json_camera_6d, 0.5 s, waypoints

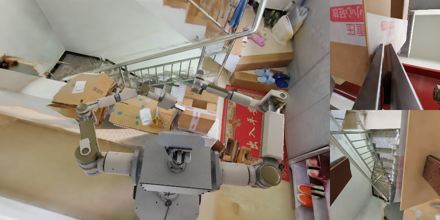R 219 -168 1282, 9 3 100, -22 97 -1, 84. L 123 -7 1253, 90 37 25, 38 -37 -85, 0. Camera 1360, 2 -48 -88
{"right": {"position": [0.219, -0.168, 1.282], "rotation": [0.971, 0.220, -0.093, -0.222, 0.975, -0.010], "gripper": 0.084}, "left": {"position": [0.123, -0.007, 1.253], "rotation": [0.223, -0.854, 0.471, 0.385, -0.367, -0.847], "gripper": 0.000}}

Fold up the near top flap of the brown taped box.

{"right": {"position": [0.224, -0.137, 1.196], "rotation": [0.971, 0.222, -0.093, -0.240, 0.878, -0.414], "gripper": 0.084}, "left": {"position": [0.123, -0.007, 1.253], "rotation": [0.223, -0.853, 0.472, 0.385, -0.367, -0.847], "gripper": 0.000}}
